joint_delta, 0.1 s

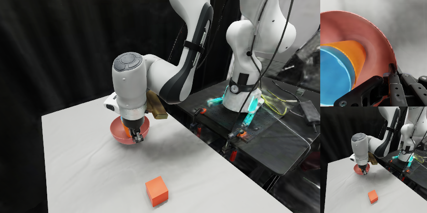R joints 2 26 -5 -123 -21 147 24, 556 -58 76, -3 -21 -98, 13 97 -21, 3. Camera 698 369 528, -43 -70 -56, -84 54 -3

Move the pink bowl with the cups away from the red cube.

R491527505525502508480497
